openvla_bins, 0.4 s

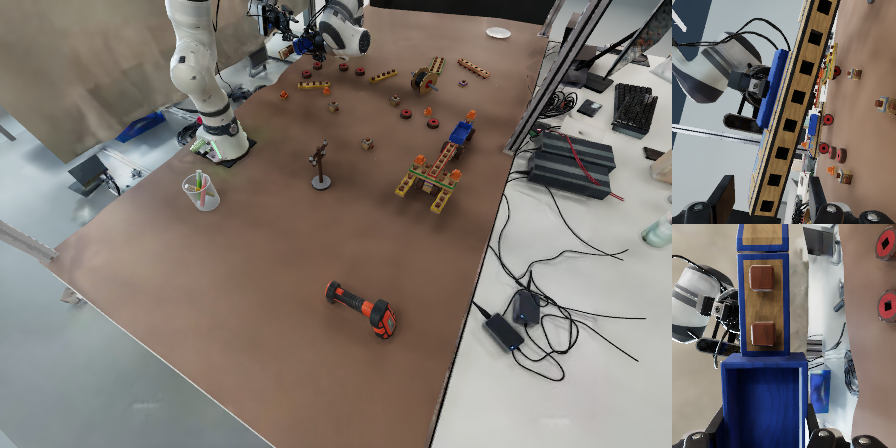R -129 -763 1174, -65 -40 64, 30 65 70, 53. L -181 -880 1257, 67 61 -43, -12 65 75, 55. Camera 765, -2 -56 -83

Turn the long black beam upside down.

129 119 127 132 113 140 38 139 137 120 127 130 128 156
